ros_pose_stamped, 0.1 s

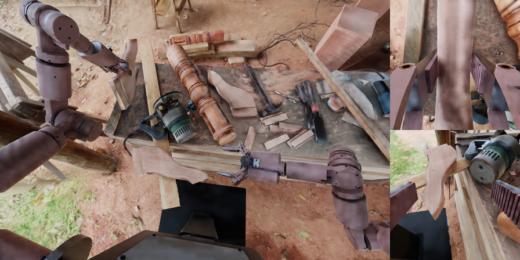R 269 -53 166, 13 85 -51, 99 -15 0, 80. L 587 380 230, 36 -5 -93, 10 -99 9, 33. Camera 143 -14 740, 38 11 -92, 13 -99 -7
right_pose: {position: {x: 0.2686, y: -0.0533, z: 0.1659}, orientation: {x: -0.658, y: -0.565, z: -0.377, w: 0.325}}
right_gripper: {position: 0.0803}
left_pose: {position: {x: 0.5865, y: 0.3803, z: 0.2297}, orientation: {x: 0.981, y: 0.059, z: 0.180, w: 0.038}}
left_gripper: {position: 0.0335}

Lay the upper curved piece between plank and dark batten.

right_pose: {position: {x: 0.2491, y: -0.0146, z: 0.1383}, orientation: {x: -0.657, y: -0.583, z: -0.356, w: 0.319}}
right_gripper: {position: 0.0814}
left_pose: {position: {x: 0.5807, y: 0.4084, z: 0.1904}, orientation: {x: 0.988, y: 0.075, z: 0.134, w: 0.018}}
left_gripper: {position: 0.0000}
